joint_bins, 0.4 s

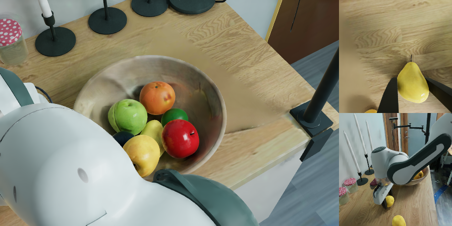R joints -4 25 9 -99 -6 124 66, 660 42 32, 0 0 -100, -23 -97 0, 69. Camera 150 14 785, 46 -33 -83, -58 -81 0

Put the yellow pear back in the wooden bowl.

128 124 129 132 129 120 127 90
